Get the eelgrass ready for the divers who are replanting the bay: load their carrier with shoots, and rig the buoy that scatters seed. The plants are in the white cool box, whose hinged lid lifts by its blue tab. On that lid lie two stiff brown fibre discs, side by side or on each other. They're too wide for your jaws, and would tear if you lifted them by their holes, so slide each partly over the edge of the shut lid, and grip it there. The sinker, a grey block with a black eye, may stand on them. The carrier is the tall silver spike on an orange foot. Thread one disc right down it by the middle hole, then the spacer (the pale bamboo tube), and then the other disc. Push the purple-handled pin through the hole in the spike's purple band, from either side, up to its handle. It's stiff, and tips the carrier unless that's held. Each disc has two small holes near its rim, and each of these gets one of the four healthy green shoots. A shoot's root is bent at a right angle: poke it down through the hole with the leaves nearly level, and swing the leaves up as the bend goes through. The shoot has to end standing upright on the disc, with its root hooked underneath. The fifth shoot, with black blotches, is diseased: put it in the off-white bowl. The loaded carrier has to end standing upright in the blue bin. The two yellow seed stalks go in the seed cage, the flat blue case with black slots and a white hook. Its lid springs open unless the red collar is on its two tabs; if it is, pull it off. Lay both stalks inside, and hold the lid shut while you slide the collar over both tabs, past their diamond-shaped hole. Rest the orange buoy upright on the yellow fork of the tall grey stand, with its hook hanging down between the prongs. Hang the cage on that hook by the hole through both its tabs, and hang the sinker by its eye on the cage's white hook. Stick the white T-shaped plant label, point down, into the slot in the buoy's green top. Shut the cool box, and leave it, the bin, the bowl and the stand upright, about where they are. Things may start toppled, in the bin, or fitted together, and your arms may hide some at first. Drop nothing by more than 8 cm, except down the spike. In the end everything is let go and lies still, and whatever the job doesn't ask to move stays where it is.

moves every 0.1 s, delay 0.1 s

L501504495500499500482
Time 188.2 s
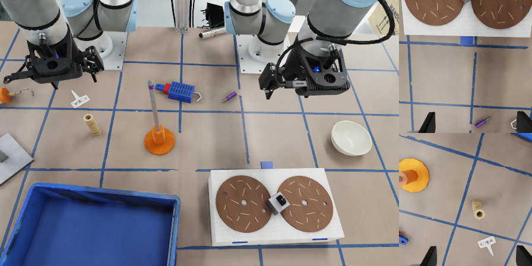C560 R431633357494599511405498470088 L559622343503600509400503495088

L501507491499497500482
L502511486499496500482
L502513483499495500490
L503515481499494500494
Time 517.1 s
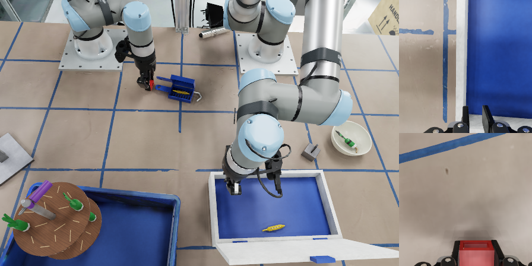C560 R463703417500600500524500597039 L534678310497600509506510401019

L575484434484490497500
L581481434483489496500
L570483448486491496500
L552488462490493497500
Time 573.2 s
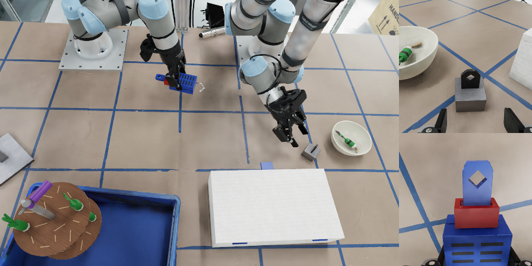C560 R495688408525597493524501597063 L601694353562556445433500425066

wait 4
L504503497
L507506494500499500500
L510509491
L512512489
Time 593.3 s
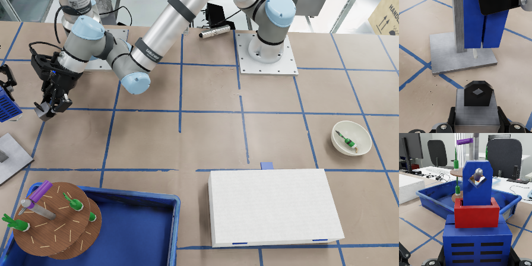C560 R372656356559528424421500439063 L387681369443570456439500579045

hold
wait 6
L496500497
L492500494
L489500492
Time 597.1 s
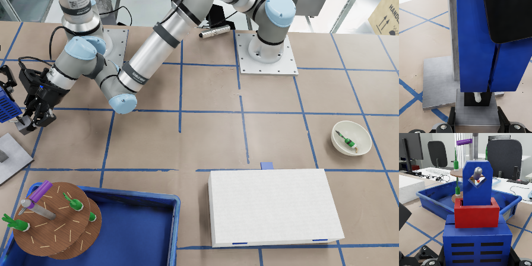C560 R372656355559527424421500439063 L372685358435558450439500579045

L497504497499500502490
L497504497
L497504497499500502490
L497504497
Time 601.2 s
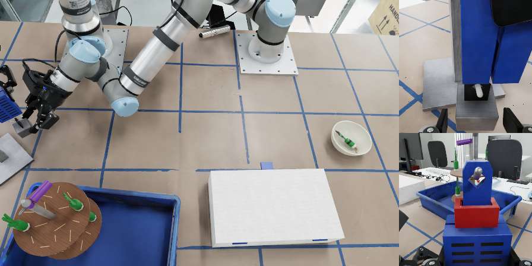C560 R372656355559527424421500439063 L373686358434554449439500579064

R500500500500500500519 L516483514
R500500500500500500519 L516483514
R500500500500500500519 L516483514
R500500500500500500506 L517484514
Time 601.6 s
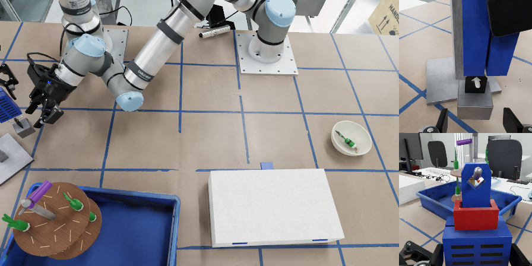C560 R372656355559527424421500439079 L377683361433554449439500579064

L513487510
L509490507
R497498505 L505493504
R494497508 L502495502
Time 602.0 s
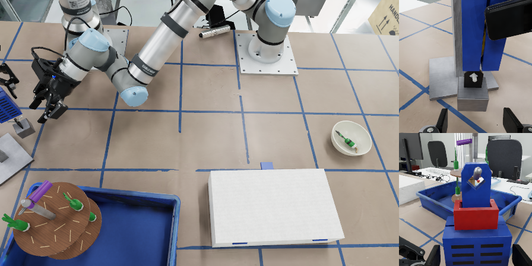C560 R372656355559527424421500439082 L380680364433554449439500579064

R494497509 L501496501
R492496510 L500497501
R492496511 L500498500
R492496510
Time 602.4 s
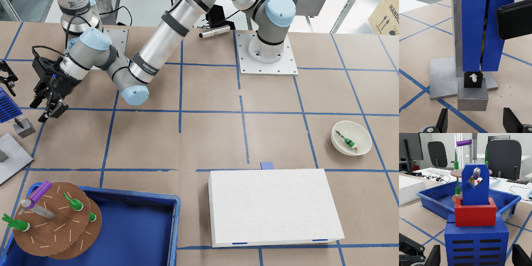C560 R370655357559527424421501439082 L381680364433554449439500579064

R492495511
R492496510
R492496510
R493496509
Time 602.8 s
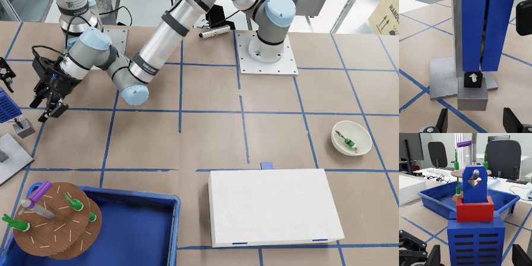C560 R368654360559527424421501439082 L381679364433554449439500579064

R493497508
R494497507
R495497507
R495497506
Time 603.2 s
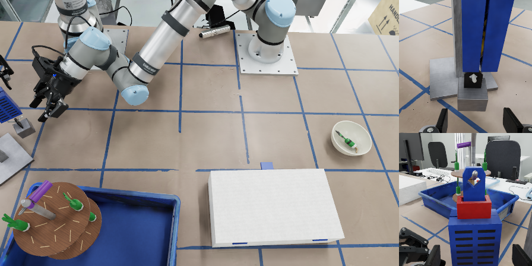C560 R367654362559527424421501439082 L381679364433554449439500579064

R496498506
R496498505
R497498505
R497498504
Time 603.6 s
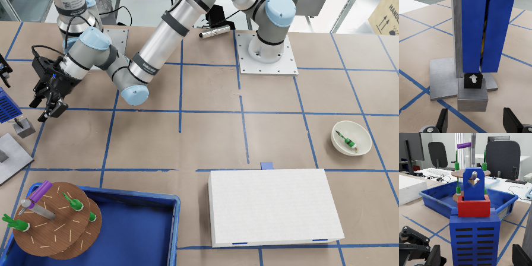C560 R366653363559527424421501439082 L381679364433554449439500579064

R497498504
R497498503
R497499503
R497499503
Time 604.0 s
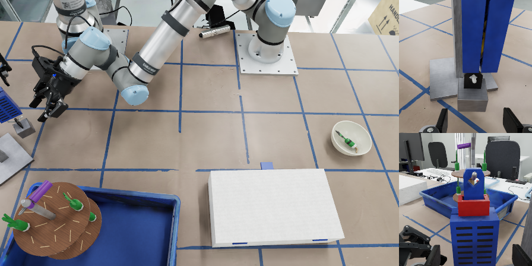C560 R365653364559527424421501439082 L381679364433554449439500579064

R497499504
R497499504
R497499504
R497499503
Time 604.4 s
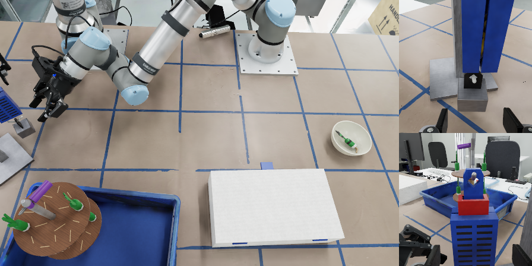C560 R365652365559527424421500439082 L381679364433554449439500579064

R498499503
R498499503
R498499503
R499499502
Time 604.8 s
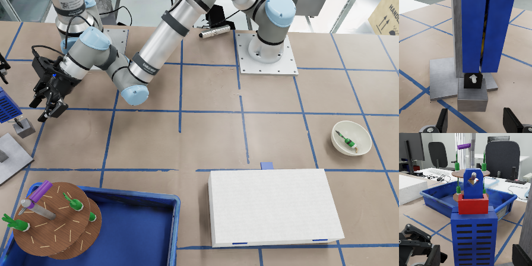C560 R364652365559527424421500439082 L381679364433554449439500579064

hold
hold
hold
hold
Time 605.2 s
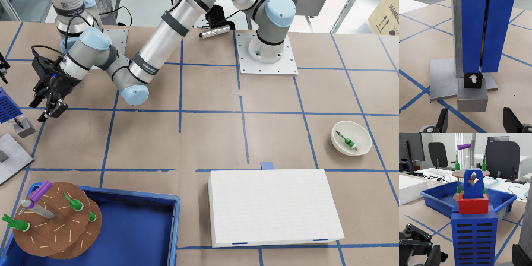C560 R364652366559527424421501439082 L381679364433554449439500579064

hold
hold
hold
hold
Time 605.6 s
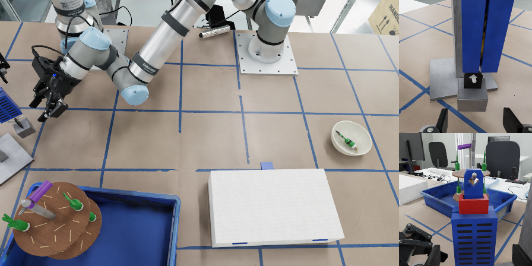C560 R364652366559527424421500439082 L381679364433554449439500579064

hold
hold
hold
hold
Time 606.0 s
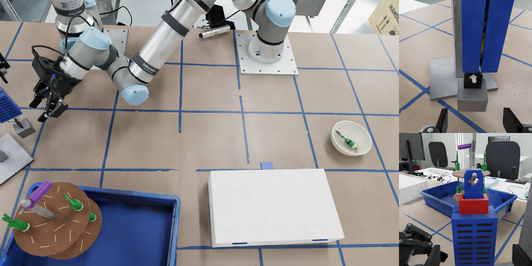C560 R364652366559527424421500439082 L381679364433554449439500579064

hold
hold
hold
hold
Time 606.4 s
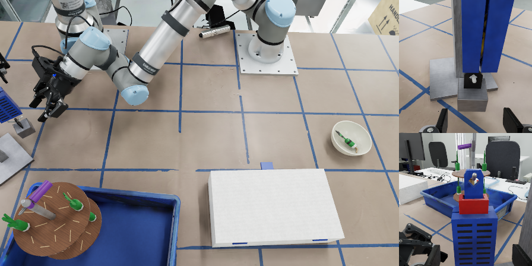C560 R364652366559527424421500439082 L381679364433554449439500579064

done
